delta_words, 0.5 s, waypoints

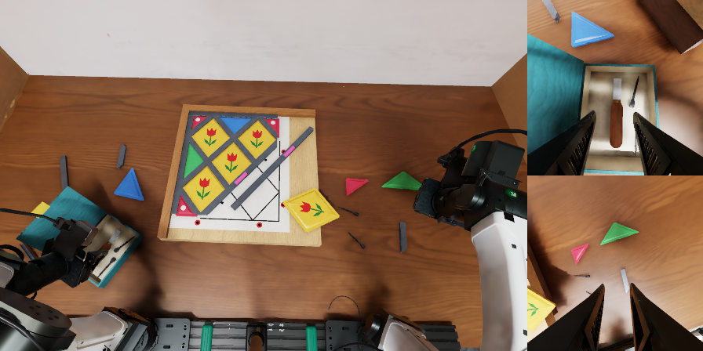R 364 579 217, 16 91 38, 92 0 -40, 32. L -391 704 139, 27 81 51, 86 3 -50, 47. Camera 751, 1 90 43, 100 -2 0

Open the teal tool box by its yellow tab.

R right 0 open 1 L right 2 down 14 near 2 tipnear 2 tipright 1 close 1
